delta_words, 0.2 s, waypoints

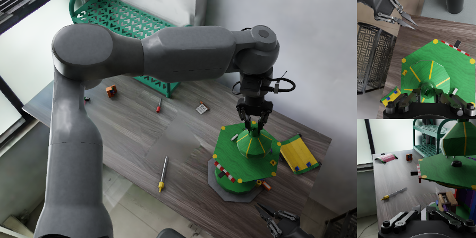R 236 866 221, -57 42 71, 78 1 62, 12. L 219 733 402, 19 96 -20, -92 24 30, 24. Camera 1073, 0 86 52, 100 0 0

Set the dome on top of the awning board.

R right 0 L left 2 down 9 near 1 tipleft 1 close 24
